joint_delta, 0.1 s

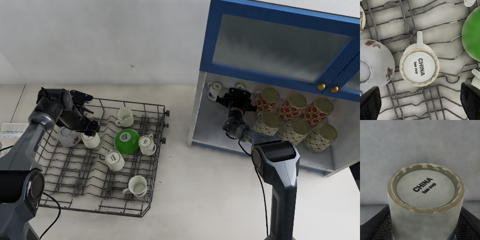R joints 8 134 -79 45 -39 -29, 598 -318 102, 90 -32 -30, -33 -94 -1, 59. L joints -1 116 -93 0 66 19, 429 288 139, 14 1 -99, -36 -93 -6, 82. Camera 11 -2 871, 52 -7 -85, -6 -100 4

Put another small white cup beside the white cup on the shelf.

R503503503491492511481 L500500500500500500501
